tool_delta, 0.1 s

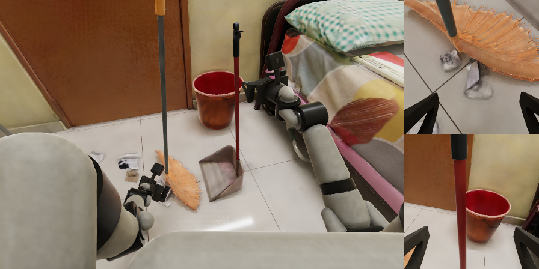R 177 357 583, -36 18 91, 92 -10 38, 89. L -194 812 443, 22 80 55, 91 3 -41, 84. Base. Camera 987, 0 73 69, 100 0 0

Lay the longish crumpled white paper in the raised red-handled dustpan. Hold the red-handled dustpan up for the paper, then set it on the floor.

R497499502500501500500 L494501506499500501499 B500500500
